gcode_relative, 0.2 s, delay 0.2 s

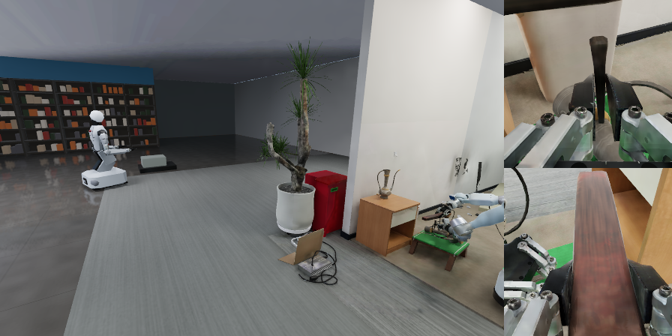R 551 -169 329, 22 83 -51, 96 -27 -2, 40. L 546 -162 258, 82 -54 -22, -55 -84 1, 10. Camera -285 2298 1271, 83 -50 -24, -51 -86 0

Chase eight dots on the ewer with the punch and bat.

T1 G91 G1 X19.0 Y0.3 Z5.5 A0.0 B0.1 C0.1 S0.0
T2 G91 G1 X20.0 Y-0.3 Z6.7 A-0.4 B-0.4 C0.1 S0.0
